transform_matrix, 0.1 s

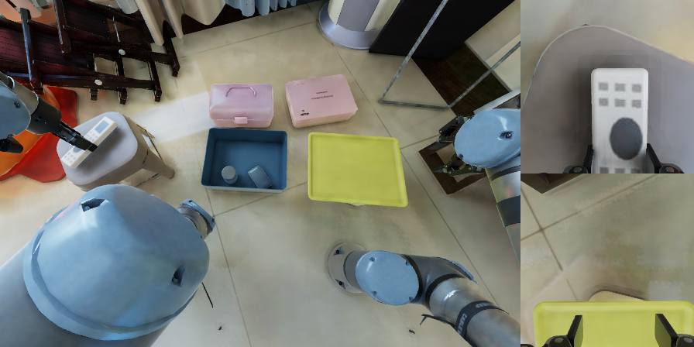R 295 -462 262, 0 0 -100, -100 6 0, 63. L 336 512 242, 0 0 -100, 54 84 0, 44. Camera 79 7 766, 31 1 -95, 1 -100 0
right matrix: -0.065 -0.998 0.005 0.295 -0.998 0.065 0.000 -0.462 0.000 -0.005 -1.000 0.262; gripper: 0.063
left matrix: -0.843 0.537 -0.001 0.336 0.537 0.843 -0.001 0.512 0.000 -0.002 -1.000 0.242; gripper: 0.044

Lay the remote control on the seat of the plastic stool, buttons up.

right matrix: -0.065 -0.998 0.005 0.295 -0.998 0.065 0.000 -0.463 0.000 -0.005 -1.000 0.262
left matrix: -0.845 0.535 -0.002 0.335 0.535 0.845 -0.002 0.511 0.001 -0.003 -1.000 0.237; gripper: 0.004
